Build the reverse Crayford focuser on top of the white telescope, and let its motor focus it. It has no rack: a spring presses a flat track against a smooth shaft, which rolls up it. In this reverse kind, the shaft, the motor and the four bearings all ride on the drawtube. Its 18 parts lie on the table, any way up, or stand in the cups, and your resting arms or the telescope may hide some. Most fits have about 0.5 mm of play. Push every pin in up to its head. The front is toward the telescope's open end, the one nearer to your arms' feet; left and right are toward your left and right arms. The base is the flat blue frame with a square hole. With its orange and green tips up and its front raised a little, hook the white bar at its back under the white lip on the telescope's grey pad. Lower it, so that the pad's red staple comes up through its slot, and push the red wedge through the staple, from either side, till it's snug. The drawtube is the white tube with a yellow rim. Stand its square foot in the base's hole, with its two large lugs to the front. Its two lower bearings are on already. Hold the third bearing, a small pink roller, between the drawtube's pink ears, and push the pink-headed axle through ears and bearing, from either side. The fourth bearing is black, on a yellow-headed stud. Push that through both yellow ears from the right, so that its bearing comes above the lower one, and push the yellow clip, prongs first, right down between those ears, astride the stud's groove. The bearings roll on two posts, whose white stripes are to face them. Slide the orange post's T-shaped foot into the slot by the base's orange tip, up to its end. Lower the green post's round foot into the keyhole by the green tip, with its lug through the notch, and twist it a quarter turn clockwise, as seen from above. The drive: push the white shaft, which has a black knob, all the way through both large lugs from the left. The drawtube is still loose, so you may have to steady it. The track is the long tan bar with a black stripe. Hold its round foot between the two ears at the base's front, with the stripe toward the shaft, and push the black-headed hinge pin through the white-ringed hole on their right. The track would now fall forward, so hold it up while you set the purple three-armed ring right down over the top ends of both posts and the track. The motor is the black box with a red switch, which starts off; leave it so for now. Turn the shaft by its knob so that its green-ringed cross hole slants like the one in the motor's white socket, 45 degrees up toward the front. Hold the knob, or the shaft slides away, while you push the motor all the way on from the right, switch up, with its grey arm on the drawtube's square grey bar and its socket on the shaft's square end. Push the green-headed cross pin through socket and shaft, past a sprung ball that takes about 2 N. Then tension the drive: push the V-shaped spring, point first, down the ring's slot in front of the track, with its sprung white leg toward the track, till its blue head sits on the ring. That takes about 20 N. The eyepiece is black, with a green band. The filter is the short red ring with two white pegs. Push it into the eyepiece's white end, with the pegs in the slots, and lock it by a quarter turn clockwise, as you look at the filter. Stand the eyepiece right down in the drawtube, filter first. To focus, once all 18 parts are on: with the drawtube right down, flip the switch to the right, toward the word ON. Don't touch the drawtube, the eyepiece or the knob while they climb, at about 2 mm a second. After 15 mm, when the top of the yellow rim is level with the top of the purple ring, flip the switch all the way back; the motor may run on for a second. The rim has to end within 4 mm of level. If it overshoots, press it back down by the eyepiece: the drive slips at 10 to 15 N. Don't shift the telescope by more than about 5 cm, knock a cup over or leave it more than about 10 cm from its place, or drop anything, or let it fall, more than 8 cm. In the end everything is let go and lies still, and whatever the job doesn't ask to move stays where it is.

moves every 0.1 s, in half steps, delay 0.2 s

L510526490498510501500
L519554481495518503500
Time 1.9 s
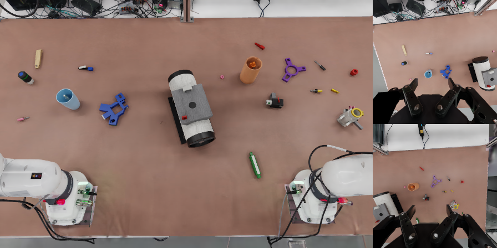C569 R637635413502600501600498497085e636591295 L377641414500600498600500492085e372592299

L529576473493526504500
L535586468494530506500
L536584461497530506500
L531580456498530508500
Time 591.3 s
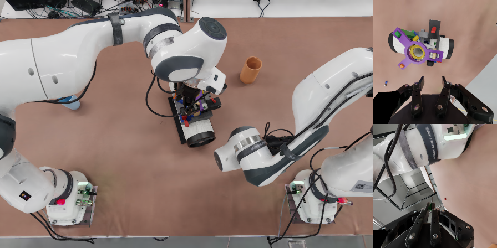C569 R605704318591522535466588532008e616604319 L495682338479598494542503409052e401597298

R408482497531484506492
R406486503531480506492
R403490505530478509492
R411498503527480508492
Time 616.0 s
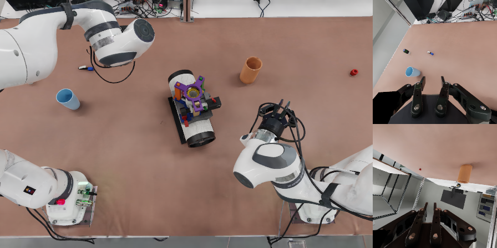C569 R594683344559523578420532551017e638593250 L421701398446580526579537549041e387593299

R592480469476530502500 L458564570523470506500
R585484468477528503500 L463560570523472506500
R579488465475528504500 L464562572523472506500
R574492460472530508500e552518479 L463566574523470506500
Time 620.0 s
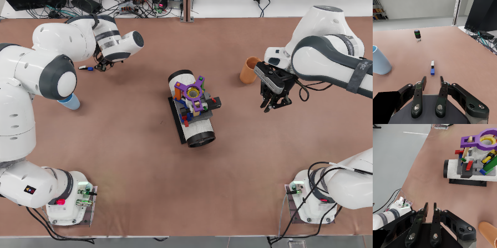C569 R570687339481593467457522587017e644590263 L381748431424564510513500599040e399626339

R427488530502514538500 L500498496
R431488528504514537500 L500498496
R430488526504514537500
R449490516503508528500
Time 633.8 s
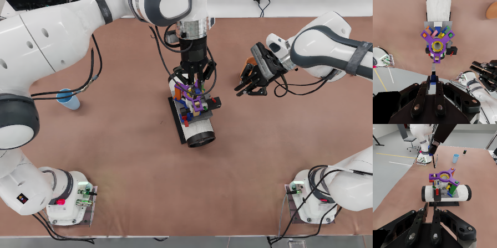C569 R546682353439577482472500596017e644589268 L509661343508590456595506530015e405601306

L512524493495498491490
L512522493494498492490
L512520493494498492490
L512520493494498492490
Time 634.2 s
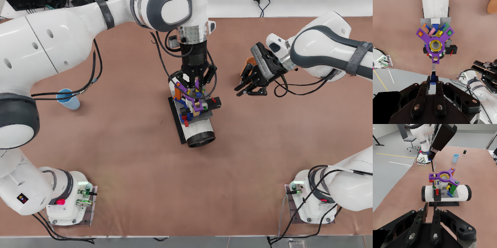C569 R546682353439577482472500596017e644589268 L510666342509588454596504527015e405602306

L512516496495496491490
L510510497496496493490
L510506497497494495490
L509502495497494495490
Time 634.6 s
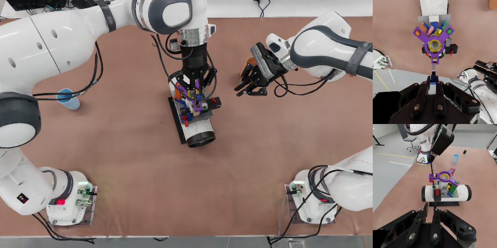C569 R546682353439577482472500596017e644589268 L510668341510588453597503525015e405602306

L509502495497494495490
L509502495497494495490
L505502497498494496490
hold
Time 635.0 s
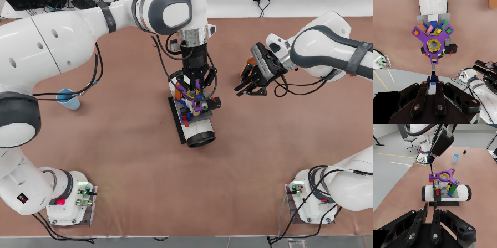C569 R546682353439577482472500596017e644589268 L511668341512587452596501526015e405602307

L498498496
L495496496
L495494496
L495494498
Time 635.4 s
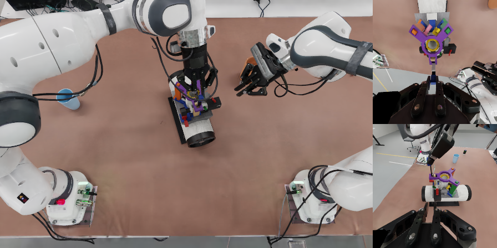C569 R546682353439577482472500596017e644589268 L512669341514586451596501528015e404602306

L496496497
L497498499
hold
hold
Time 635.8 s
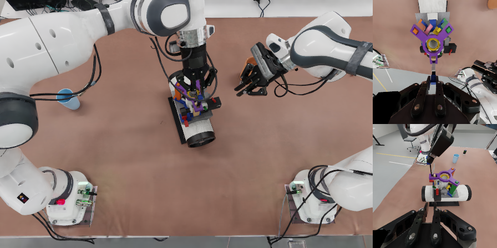C569 R546682353439577482472500596017e644589268 L511668341514587452596500528015e404601306

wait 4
L501504502
L501506502
L501508502
L501510502501498502490
L501510502
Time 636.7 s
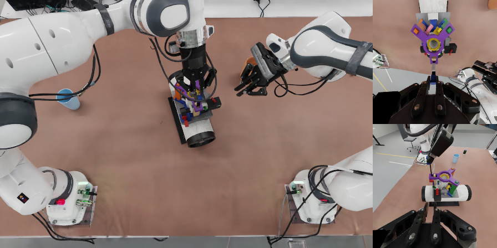C569 R546682353439577482472500596017e644589268 L511669341514587452596500528015e404601306

L501512502
L501514502
L500516500
L500516500
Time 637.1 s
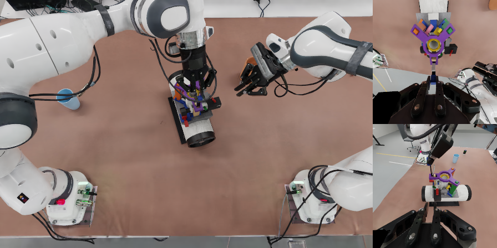C569 R546682353439577482472500596017e644589268 L511670341514587452596501529015e404601306

L500516500
L500516500
L501516502
L501512502
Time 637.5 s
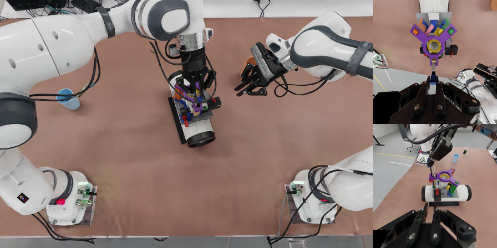C569 R546682353439577482472500596017e644589268 L511672341514587452595501530015e404601306

L501510502
L503506501
L503506501
L503506501
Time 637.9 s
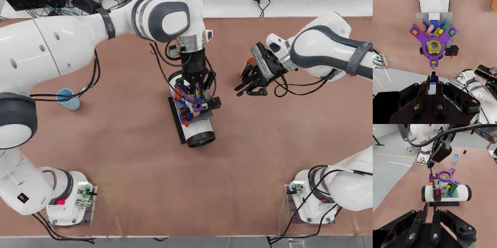C569 R546682353439577482472500596017e644589268 L511673341514587452595501530015e404601306

L503506501
L503504501
L503504501
L501504502
L501504502
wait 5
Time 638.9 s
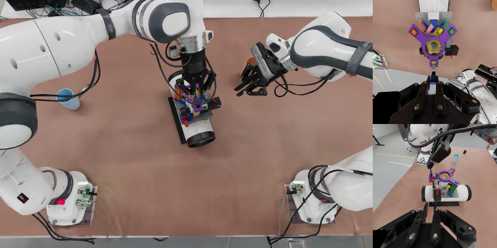C569 R546682353439577482472500596017e644589268 L511673340514587452596501529015e404601306

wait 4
L501504502
L501510502
L501514502
L500518500
L500520500
L497522499
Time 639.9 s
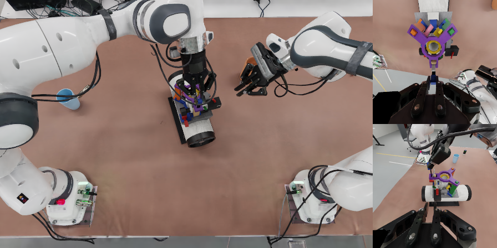C569 R546682353439577482472500596017e644589268 L511674340514587452596501529015e404601306

L496524500
L496530500
L494532501
L494538501
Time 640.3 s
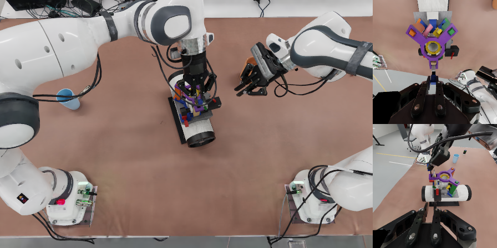C569 R546682353439577482472500596017e644589268 L512676340514587452596501529015e404601306

L495542503
L493548504
L493552504
L493556504501500502490
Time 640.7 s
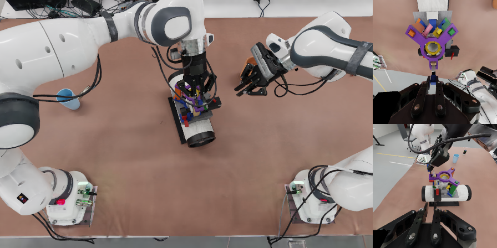C569 R546682353439577482472500596017e644589268 L512676340514587452596501529015e404601306

L491558505
L491562505
L491566505
L489570506500500504490
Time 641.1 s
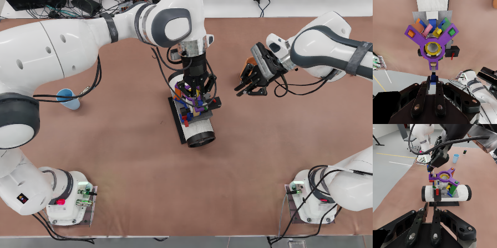C569 R546682353439577482472500596017e644589268 L512677340514587452596501528015e404601306

L489572506
L489574506
L488578507
L488580507
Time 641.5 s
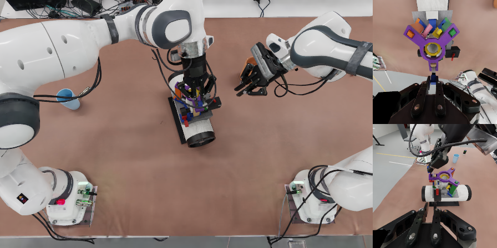C569 R546682353439577482472500596017e644589268 L512679340514587452596501528015e405602306

L488576507
L488570507
L488564507
L488558507
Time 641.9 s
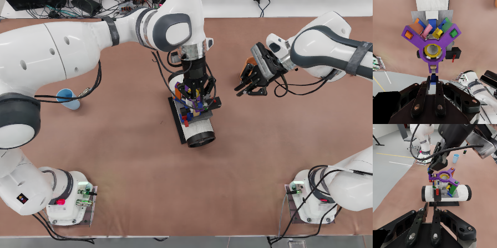C569 R546682353439577482472500596017e644589268 L512681340514587452596500528015e405602306

L488556507
L488556507
L488556507
L488556507
L488554507
L488554507
L488554507
L488554507
L488554507
L488554507
L488554507
L488554507
L488554507
L500500500500500500490
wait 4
L498510501
L496520502500498504490
L493528504
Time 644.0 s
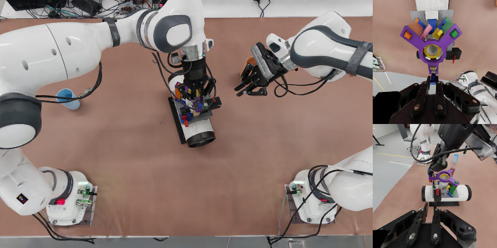C569 R546682353439577482472500596017e644589268 L512682340513587453596501528015e405602306

L491536505501496506490
L489544506502498508490
L489550506502498508490
L488554507502498508490
L486560508503498510490
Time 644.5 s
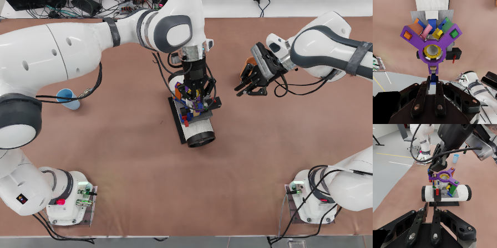C569 R546682353439577482472500596017e644589268 L512682340513587453596501528015e405602306

L486566508503498510490
L484570509503498510490
L484570509503498510490
L484564509503498510490
